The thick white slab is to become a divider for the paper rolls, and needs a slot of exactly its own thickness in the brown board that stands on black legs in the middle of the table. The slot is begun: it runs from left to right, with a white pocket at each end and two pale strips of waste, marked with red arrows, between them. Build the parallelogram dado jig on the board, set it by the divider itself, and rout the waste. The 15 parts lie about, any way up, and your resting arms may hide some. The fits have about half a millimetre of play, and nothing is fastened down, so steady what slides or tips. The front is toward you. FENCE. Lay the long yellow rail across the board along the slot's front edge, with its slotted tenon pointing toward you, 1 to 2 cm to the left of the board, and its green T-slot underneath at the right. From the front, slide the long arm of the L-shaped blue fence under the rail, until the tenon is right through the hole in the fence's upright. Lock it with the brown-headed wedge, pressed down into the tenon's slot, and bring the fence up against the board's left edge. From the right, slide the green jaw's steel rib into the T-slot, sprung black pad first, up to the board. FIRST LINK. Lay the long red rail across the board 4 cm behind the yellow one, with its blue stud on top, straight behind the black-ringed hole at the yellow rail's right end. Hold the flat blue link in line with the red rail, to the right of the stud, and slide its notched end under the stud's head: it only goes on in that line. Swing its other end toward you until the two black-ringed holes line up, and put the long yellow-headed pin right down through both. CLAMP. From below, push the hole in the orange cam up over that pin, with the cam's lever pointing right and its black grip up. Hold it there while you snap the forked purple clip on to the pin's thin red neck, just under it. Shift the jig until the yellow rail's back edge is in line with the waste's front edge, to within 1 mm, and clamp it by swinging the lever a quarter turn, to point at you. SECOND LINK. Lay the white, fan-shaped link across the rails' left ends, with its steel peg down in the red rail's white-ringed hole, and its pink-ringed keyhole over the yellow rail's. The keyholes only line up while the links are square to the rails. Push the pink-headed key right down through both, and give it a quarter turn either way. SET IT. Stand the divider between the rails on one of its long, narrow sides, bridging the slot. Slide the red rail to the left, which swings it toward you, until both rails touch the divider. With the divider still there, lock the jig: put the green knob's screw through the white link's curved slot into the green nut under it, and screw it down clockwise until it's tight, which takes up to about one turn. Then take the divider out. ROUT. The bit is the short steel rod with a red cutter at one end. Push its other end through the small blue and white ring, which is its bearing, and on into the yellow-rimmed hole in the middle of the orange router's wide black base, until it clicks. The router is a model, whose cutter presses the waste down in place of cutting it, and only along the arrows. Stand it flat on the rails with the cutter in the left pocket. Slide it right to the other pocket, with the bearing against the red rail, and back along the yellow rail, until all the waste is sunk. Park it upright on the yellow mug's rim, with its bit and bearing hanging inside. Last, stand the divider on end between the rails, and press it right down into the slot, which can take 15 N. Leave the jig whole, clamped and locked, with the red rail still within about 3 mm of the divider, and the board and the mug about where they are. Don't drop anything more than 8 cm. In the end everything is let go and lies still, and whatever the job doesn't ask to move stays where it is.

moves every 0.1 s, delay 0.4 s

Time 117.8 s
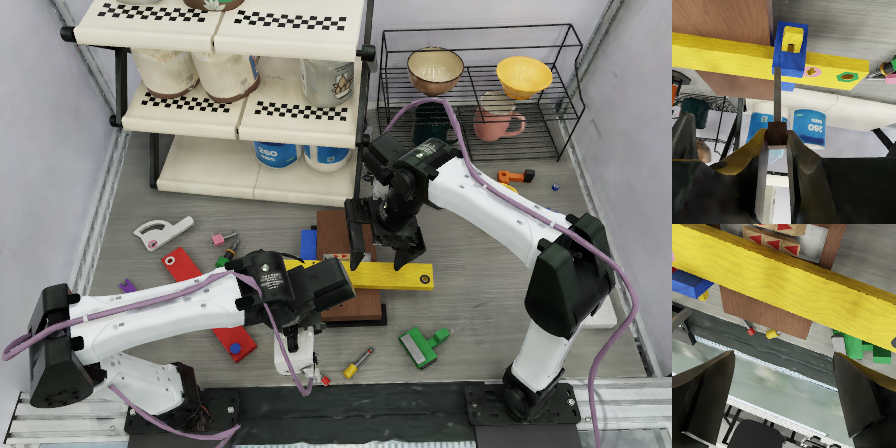C558 R516703352468595500592531522081 L485697339508591540401511494014

R495478510548454533500
R494478511550456532500
R489483512549460531500
R484489512548463529500
